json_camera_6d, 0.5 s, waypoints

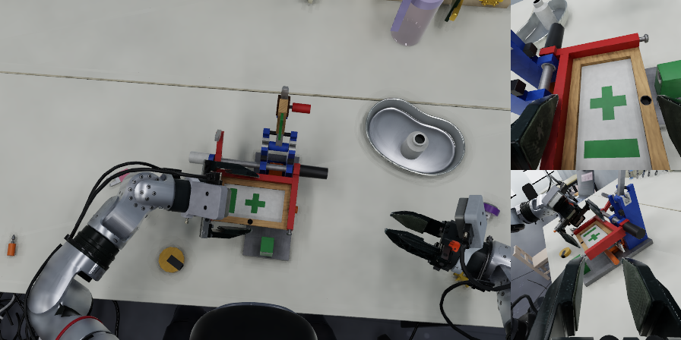R 200 79 794, -90 -37 22, 42 -61 67, 31. L -10 51 872, 90 12 42, -13 99 1, 82. Camera 925, 0 -29 -96
{"right": {"position": [0.200, 0.079, 0.794], "rotation": [0.111, -0.698, -0.707, 0.417, -0.613, 0.671], "gripper": 0.031}, "left": {"position": [-0.010, 0.051, 0.872], "rotation": [0.415, 0.063, -0.907, -0.133, 0.991, 0.007], "gripper": 0.082}}

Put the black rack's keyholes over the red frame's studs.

{"right": {"position": [0.200, 0.079, 0.794], "rotation": [0.111, -0.699, -0.707, 0.416, -0.614, 0.671], "gripper": 0.032}, "left": {"position": [-0.013, 0.050, 0.872], "rotation": [0.418, 0.054, -0.907, -0.122, 0.993, 0.003], "gripper": 0.082}}
